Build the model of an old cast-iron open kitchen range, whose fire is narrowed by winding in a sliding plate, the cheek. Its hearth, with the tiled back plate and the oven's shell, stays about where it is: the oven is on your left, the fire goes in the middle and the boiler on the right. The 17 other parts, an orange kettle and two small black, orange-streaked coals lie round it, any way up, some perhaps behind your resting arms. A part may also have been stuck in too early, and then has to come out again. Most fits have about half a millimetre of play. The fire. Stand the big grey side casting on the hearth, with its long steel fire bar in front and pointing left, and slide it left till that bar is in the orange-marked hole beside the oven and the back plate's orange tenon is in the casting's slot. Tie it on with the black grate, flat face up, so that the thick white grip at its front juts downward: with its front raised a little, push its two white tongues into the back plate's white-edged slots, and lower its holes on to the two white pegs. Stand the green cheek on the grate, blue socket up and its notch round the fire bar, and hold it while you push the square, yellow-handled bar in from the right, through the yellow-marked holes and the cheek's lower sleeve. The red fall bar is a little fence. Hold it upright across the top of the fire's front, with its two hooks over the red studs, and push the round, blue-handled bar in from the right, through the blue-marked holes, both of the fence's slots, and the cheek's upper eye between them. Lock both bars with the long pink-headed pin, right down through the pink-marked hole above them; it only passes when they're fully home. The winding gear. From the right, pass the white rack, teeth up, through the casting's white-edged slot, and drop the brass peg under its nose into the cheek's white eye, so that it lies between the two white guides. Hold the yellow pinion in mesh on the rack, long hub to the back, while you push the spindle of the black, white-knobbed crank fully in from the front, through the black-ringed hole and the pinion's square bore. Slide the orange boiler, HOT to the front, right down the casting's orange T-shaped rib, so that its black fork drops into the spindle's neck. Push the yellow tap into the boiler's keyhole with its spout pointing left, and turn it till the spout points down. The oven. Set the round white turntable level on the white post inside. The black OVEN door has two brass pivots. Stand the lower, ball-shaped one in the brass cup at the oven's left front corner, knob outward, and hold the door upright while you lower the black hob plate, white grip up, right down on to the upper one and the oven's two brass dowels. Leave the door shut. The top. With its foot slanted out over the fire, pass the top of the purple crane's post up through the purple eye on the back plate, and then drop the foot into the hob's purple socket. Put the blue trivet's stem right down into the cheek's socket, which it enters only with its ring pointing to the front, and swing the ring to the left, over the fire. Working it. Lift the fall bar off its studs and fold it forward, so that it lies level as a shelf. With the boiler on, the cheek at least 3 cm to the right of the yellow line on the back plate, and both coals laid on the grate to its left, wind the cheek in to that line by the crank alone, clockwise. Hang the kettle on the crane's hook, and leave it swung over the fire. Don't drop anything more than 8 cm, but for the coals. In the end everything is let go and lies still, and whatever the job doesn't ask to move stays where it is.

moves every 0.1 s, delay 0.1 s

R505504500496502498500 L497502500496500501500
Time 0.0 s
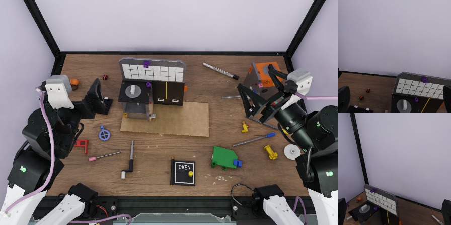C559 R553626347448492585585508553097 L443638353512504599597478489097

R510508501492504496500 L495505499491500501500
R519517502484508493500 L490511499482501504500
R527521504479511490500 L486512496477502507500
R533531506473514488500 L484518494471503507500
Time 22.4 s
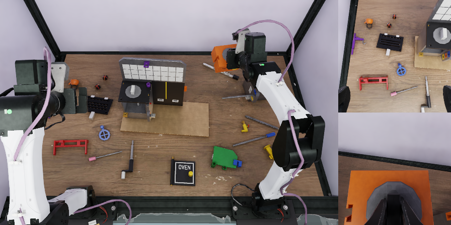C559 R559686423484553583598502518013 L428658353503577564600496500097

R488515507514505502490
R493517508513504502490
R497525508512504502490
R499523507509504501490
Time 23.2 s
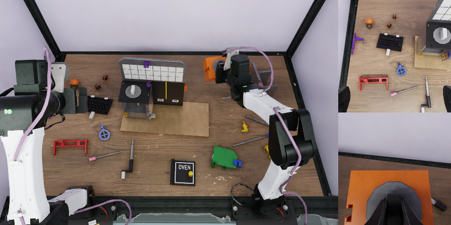C559 R553704424484545588599502517013 L428658353503577564600496500097

R501530502505503500490
R501522503506503501490
R501518503507503501490
R501517502506503501490
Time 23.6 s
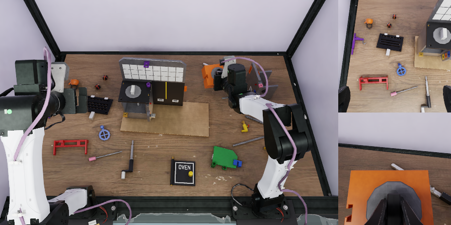C559 R553714424484545588599502517013 L428658353503577564600496500097

R501515501504503500490
R501513500504503500490
R501511500504502500490
R501512499503502500490
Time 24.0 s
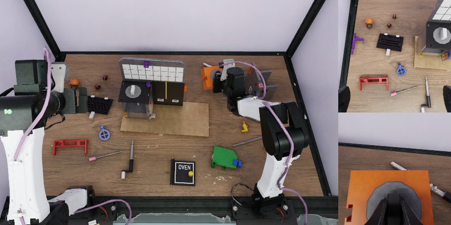C559 R553718424485543589599502516013 L428658353503577564600496500097

R501515498502502500490
R501515498502502500490
R502512499503502499490
R503509500503502499490
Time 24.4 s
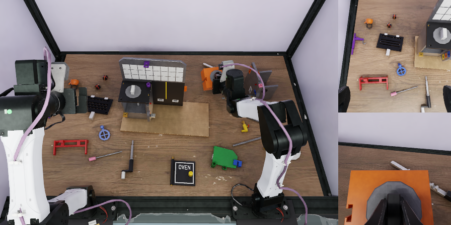C559 R553720424484542589599502516013 L428658353503577564600496500097

R503506500503502499490
R503504500503502499490
R503505499503502499490
R503506499502502499490
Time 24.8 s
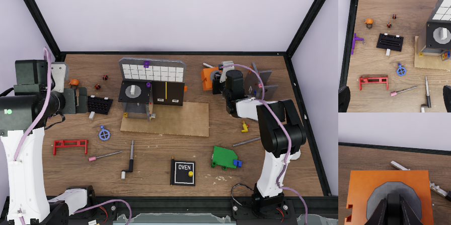C559 R553721425484542590599502516013 L428658353503577564600496500097

R503506499502502499490
R503507498
R503507498
R503507498
R503507498
R503507498
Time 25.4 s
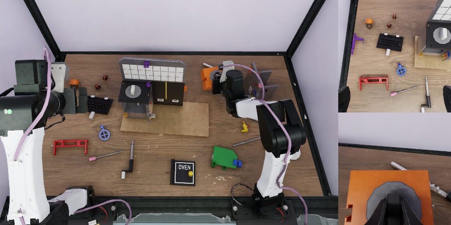C559 R553720425484541590599502516013 L428658353503577564600496500097

R503506498
R502503499
hold
R500497501
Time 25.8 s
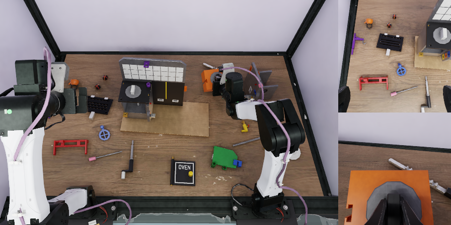C559 R554723424486541590599501515013 L428658353503577564600496500097

R500498501
hold
hold
R500502500
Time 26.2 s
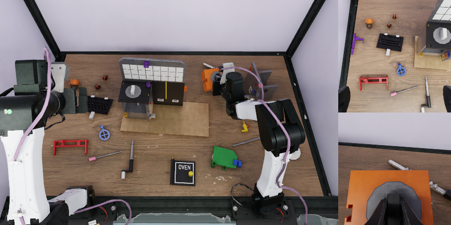C559 R554722424486540590599501515013 L428658353503577564600496500097

R499505500
R500506500
R499508499
R499508499
R499506499
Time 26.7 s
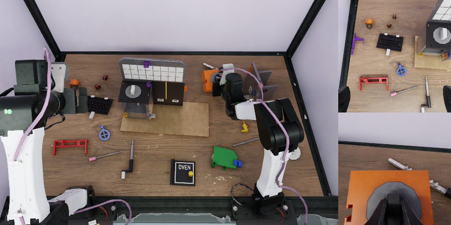C559 R554724424486540590599501515013 L428658353503577564600496500097

R499507500
R499507500
R499506500
R499506499
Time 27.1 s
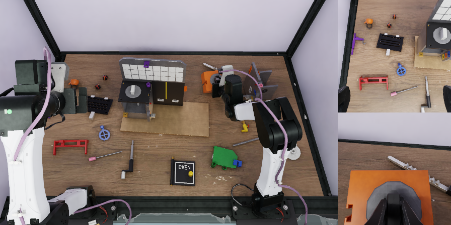C559 R554727425486540590599501515013 L428658353503577564600496500097

R499507499
R499507499
R499510499
R499513498
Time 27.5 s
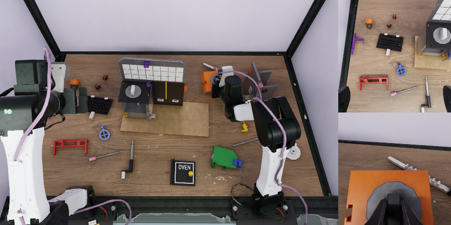C559 R554727425486539591599501515013 L428658353503577564600496500097

R499513497
R500513496
R500513495496500499490
R500514495496500499490
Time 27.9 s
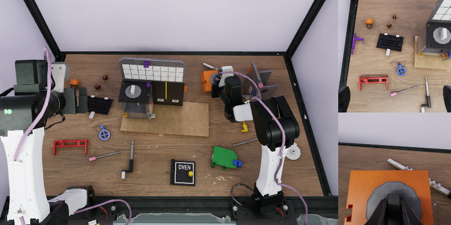C559 R554727426486536592599501514013 L428658353503577564600496500097

R500514495496500499490
R499513495496500499490
R500513494496500499490
R499513494495500499490
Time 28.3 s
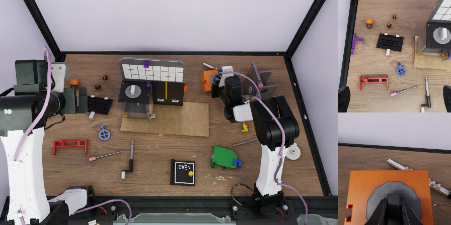C559 R554727426486536592599501514013 L428658353503577564600496500097

R499513494495500499490
R500513495495500499490
R500514495495499499490
R500513495495499499490
R499513495495499499490
R499513495495499499490
R500514495495499499490
R499513495495499499490
R499514495495499499490
R499514495495499499490
R500513495495499499490
R500513495495499499490
R500514495495499499490
R499513495495499499490
R499513495495499499490
R500513495495499499490
R500513495495499499490
R499513495495499499490
R499513495495499499490
R500512495496499499490
R500512495496499499536
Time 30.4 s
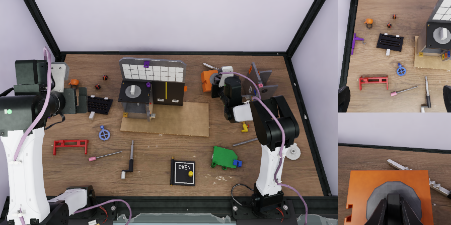C559 R554727426486536592599501514013 L428658353503577564600496500097

R500512495496499499536
R500513495496499499530
R500516494494499498500
R500517494494499498500
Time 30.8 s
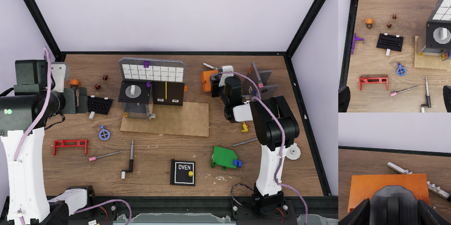C559 R554726426486534593599501514047 L428658353503577564600496500097

R500517494494499498500
R500516494494499498500
R500506491496499499500
R500495489499500500500
R502492475
R504484463499500500500
R504479463
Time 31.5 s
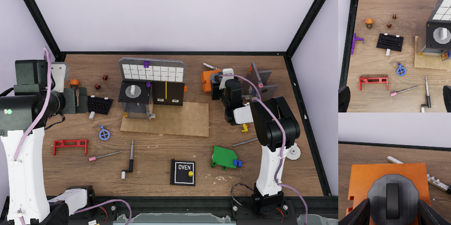C559 R555727422486536592599501514047 L428658353503577564600496500097

R511469473497499498500
R519464484494499496500
R527468488488500495500
R532472489484500494500
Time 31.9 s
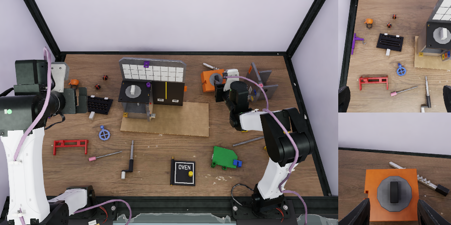C559 R557715415486533593599501514047 L428658353503577564600496500097

R533478490481500494496
R532484487478499493500
R533489483476498494500
R535489481475498494500
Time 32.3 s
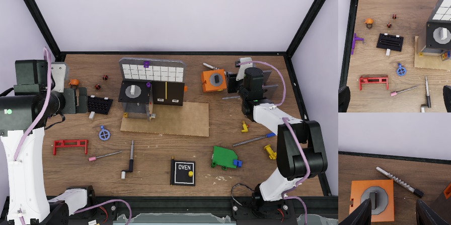C559 R567703415491541591599498511044 L428658353503577564600496500097

R538494478473497496500
R540498476472497497500
R541502473471496499500
R538506471471496500500
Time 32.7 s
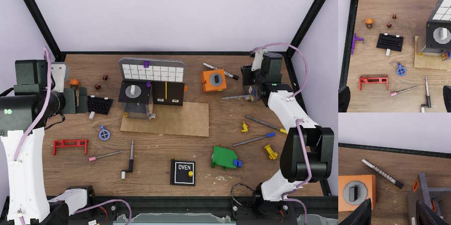C559 R580695414495555583599496509044 L428658353503577564600496500097

R528513472473495501500
R518527478475495503500
R510533483478495504500
R506531488482496504500
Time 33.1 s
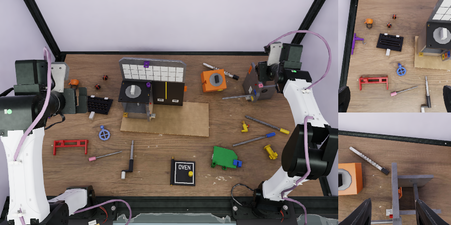C559 R591694412495568574599496510044 L428658353503577564600496500097

R502524492487497503500
R499516495492497502500
R497510497495497502500
R496509499496498502500
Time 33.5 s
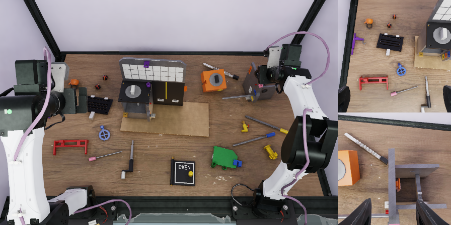C559 R593701412494574567599499511044 L428658353503577564600496500097

R496509501496498502500
R497510500496498502500
R498511499496499502500
R498508498496499501500
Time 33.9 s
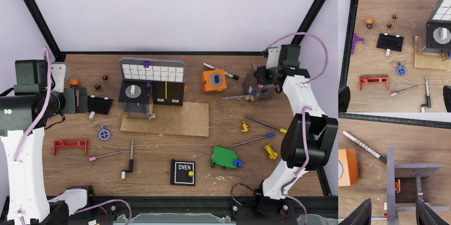C559 R593703413493575566599499511044 L428658353503577564600496500097

R498506496496499501500
R498506495496499501500
R498506495496499501500
R498506495496499501500
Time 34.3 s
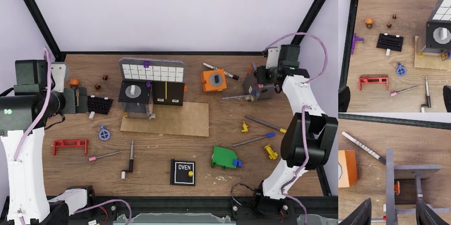C559 R593704414494574567599499511044 L428658353503577564600496500097

R498506494495499501500
R497507494495499502500
R498507493495499502500
R497507493495499502500
R497507493495499501500
R497507493495499501500
R497507493495499502500
R497507493495499502500
R497507493495499502500
R498507493495499501500
R498507493495499501500
R497507494495499501500
R497507494495499502500
R498507494495499502500
R498506493495499501500
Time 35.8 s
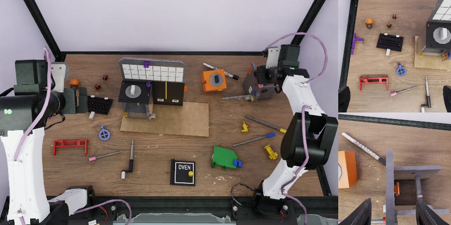C559 R593704414494574567599499511044 L428658353503577564600496500097

R497505493495499501500
R497505493495499501500
R498505493496499501500
R498505493496499501500
R497505493496499501500
R497505493495499501500
R497505493495499501500
R498505493495499501500
R498505493495499501500
R497505493496499501500
R497505493496499502500
R498505493496499502500
R497505493495499501500
R497505493495499501500
R497505493495499501500
R498505493496499501500
R498505493496499501500
R497504494496499501500
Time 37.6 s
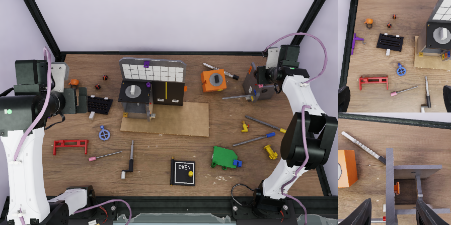C559 R593704414494574567599499511044 L428658353503577564600496500097

R498504494496499501500
R498504494496499501500
R498503495497499501500
R498503496497499501500
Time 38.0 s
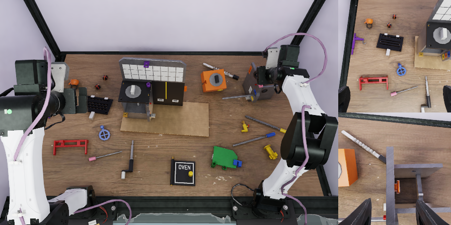C559 R593704413493575566599499511044 L428658353503577564600496500097

R498503496497499501500
R498503496497499501500
R498503496497499501500
R498503496497499501500
R498502496497499501500
R498501498
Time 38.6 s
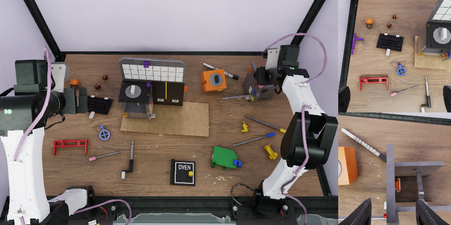C559 R593705413493576565599499511044 L428658353503577564600496500097

R498499499
hold
hold
hold
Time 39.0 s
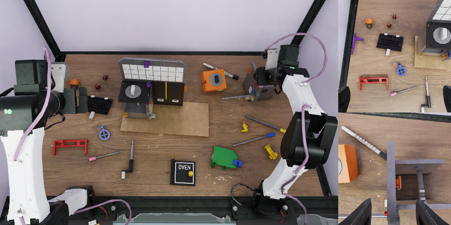C559 R593705412493577564599500511044 L428658353503577564600496500097

hold
R499503503
R498507506501498500500
R498513511
R498514514
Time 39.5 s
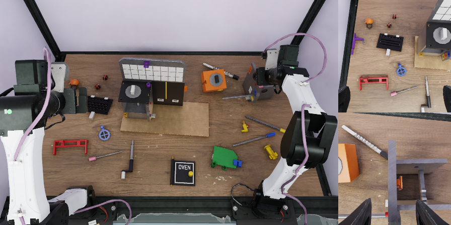C559 R592707413492577563599501512044 L428658353503577564600496500097

R498512516502498500500
R497506514503498500500
R498501513504498499500
R498499513505498499500
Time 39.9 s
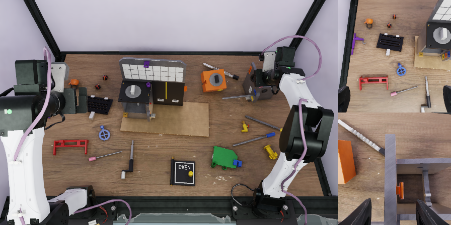C559 R592713415491579561599502512044 L428658353503577564600496500097

R498499513505499499500
R497501513504499499500
R497502512504499499500
R498501512504499499500
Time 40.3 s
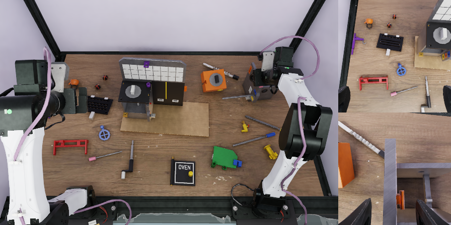C559 R592714417491578561599502513044 L428658353503577564600496500097

R499499510504500499500
R500497508503500499500
R500496507503500499500
R500495506503500499500
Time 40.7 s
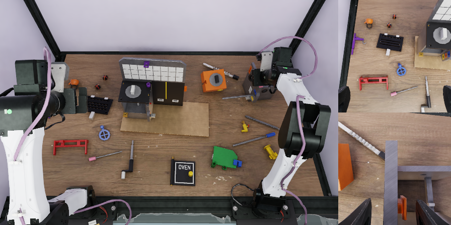C559 R592715419490578562599501514044 L428658353503577564600496500097

R500496505503500499500
R499497504
R499497504
R499497504
R500497504
R500497504
R500498503
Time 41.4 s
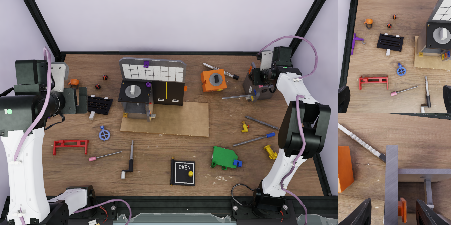C559 R591715419490577563599501514044 L428658353503577564600496500097

R500498503
R500499502
R500499502
R500499502
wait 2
R500499502
hold
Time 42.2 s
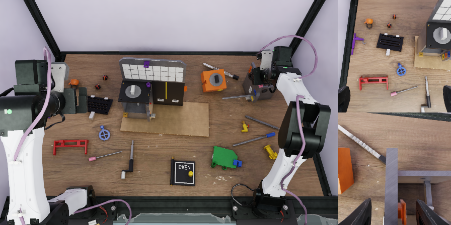C559 R591714420490577563599501514044 L428658353503577564600496500097

hold
hold
R501501499
R501502498
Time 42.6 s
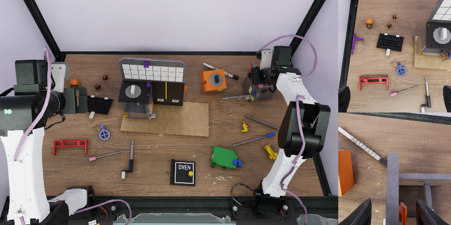C559 R591714420490576564599500514044 L428658353503577564600496500097

R501502498
R501502498
R501502498
R500502498
R500502498
R500502498
R500502498
R500502498
R500502498
R500502498
R500502498
R501502498
R500502498
R500502498
R501502498
R501502498
R500502498
R501502498
R501502498
R500502498
R500502498
R501502498
R501502498
R500502498
R501502498
R501502498
R500502498
R500502498
R501502498
R501502498
R500502498
R501502498
R500502498
R501502498
R501502498
R500502498
R500502498
R501502498
R501502498
R501502498
R500502498
R501502498
R501502498
R501501498
R500501498
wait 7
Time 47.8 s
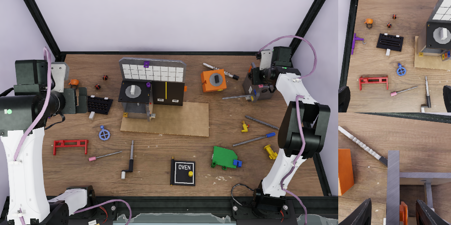C559 R591714420490576564599501514044 L428658353503577564600496500097

hold
R501499500500500500460
R501499500500500500460
R500499500500500500474
R499499500500499501483
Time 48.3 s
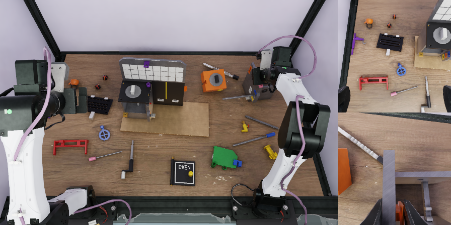C559 R592714420492577564599499514018 L428658353503577564600496500097

R499499500500499502483
R498499500500499502483
R498471505506499502490
R497444510512498502490
R495407509516498503490
R494370507520498503490
R478363502520501503490
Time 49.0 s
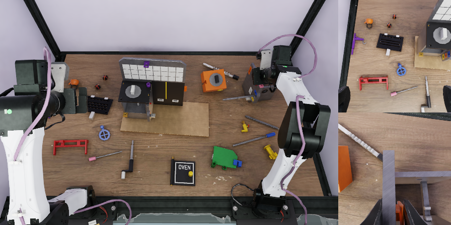C559 R591713418492579560599500514018 L428658353503577564600496500097

R464360501524503501490
R446374496525505501490
R433390487522507503490
R431405482519509505490
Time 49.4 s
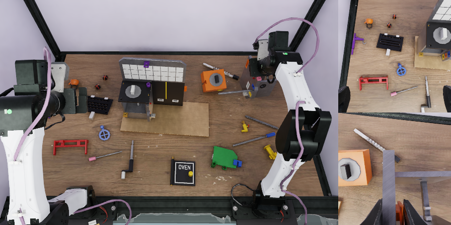C559 R580697414493581558599500513018 L428658353503577564600496500097

R436414482518512506490
R443425484520516505490
R448431486522518504490
R449434490526519505490
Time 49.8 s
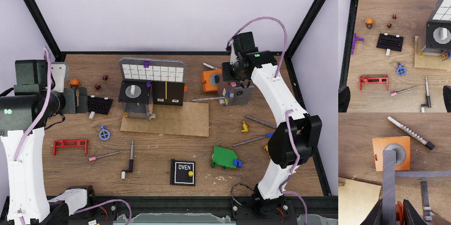C559 R555694403494585552599501511018 L428658353503577564600496500097

R447438492528519507490
R447447492528520508490
R447454493528520508490
R462463502528519508490
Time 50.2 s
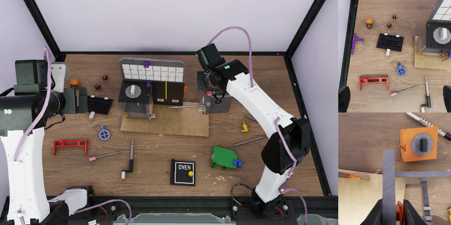C559 R534694393500584555600498504018 L428658353503577564600496500097

R478472513527517509490
R496478524525516508490
R508475531524515507490
R509463533524513506490
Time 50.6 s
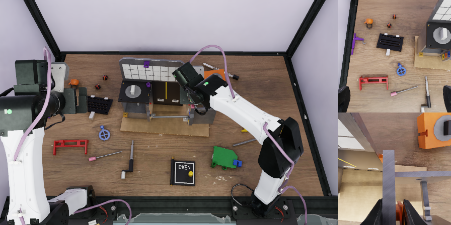C559 R523702386501582557600499499018 L428658353503577564600496500097

R504455533525510507490
R502450533524509508490
R503449531524508507490
R504449529522508507490
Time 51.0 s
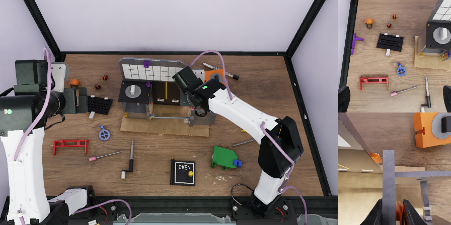C559 R523705387503581559600499497018 L428658353503577564600496500097

R505449528522508506490
R505448528522508506490
R505448528522508506490
R505448528522508506490
R505448528522508506490
R505451527521508505490
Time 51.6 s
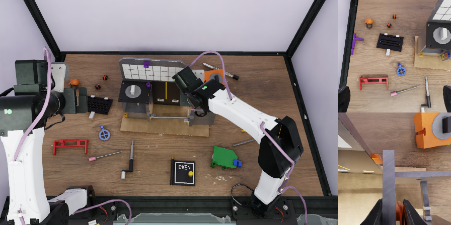C559 R523706387503581559600499497018 L428658353503577564600496500097

R504455526519508505490
R504460523518508505490
R504464522516507504490
R503467521516507504490
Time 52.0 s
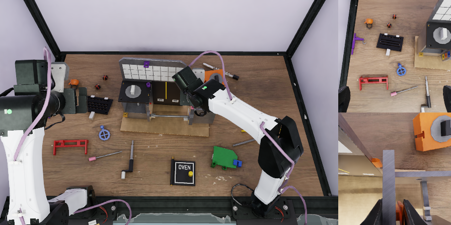C559 R523705388503579561600499496018 L428658353503577564600496500097

R503471521515507503490
R503474520514507503490
R502476520514506503490
R502479520513506502490
R501481520513506502490
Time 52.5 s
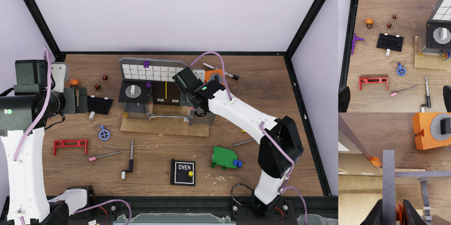C559 R524706388504580560600499495018 L428658353503577564600496500097

R500481520513506502490
R500483520512506502490
R499485520512506501490
R499485520512505501490
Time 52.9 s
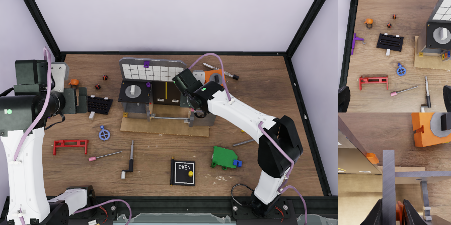C559 R524708387504581559600498495018 L428658353503577564600496500097

R499486519511505501490
R500486519511505501490
R499486519511505501490
R499488518511505501490
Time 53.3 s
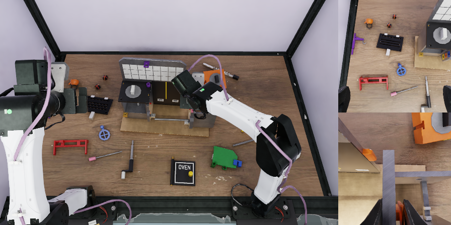C559 R524710387505581558600497494018 L428658353503577564600496500097

R499488518510505501490
R498491517510505501490
R497493516509504500490
R497494516508504500490
